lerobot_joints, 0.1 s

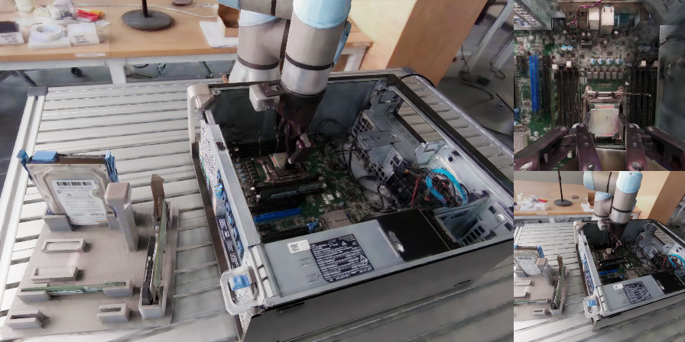R joints 58 -100 143 -133 -90 239, 337 -50 61, -1 0 -100, -100 1 1, 42. Camera 740 -303 492, -63 30 -72, 31 94 12
{"j1.pos": 57.9, "j2.pos": -100.4, "j3.pos": 142.7, "j4.pos": -132.9, "j5.pos": -89.5, "j6.pos": 239.3, "grip.pos": 48}

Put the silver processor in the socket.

{"j1.pos": 57.9, "j2.pos": -99.9, "j3.pos": 142.9, "j4.pos": -133.5, "j5.pos": -89.5, "j6.pos": 239.4, "grip.pos": 36}
